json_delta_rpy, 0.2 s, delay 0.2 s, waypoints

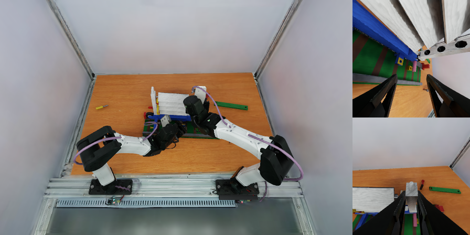R 363 -109 244, 93 -7 -37, -7 -100 1, 20. L 283 -36 104, 74 -50 -46, 8 -60 79, 58. Camera -173 -9 944, 52 0 -85, 0 -100 0

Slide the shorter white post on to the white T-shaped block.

{"right": {"position": {"x": 6.0, "y": 2.0, "z": -2.0}, "rotation": {"roll": 0.0, "pitch": 1.2, "yaw": -1.1}, "grip": 0.07}, "left": {"position": {"x": -0.1, "y": 0.7, "z": -0.3}, "rotation": {"roll": -0.5, "pitch": 0.1, "yaw": 0.0}}}
